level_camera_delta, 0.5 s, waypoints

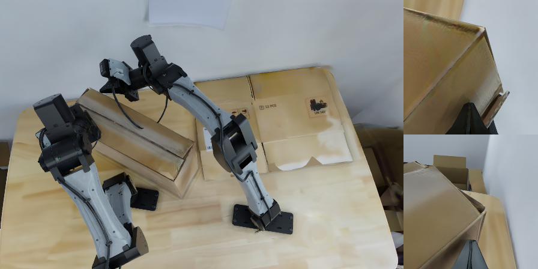R -285 697 411, -94 28 -18, -22 -12 97, 0. L -323 671 313, -26 70 66, -41 -70 59, 0. Camera 970, 0 93 36, 100 0 0

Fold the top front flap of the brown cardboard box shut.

R500500500 L501508501499500500500
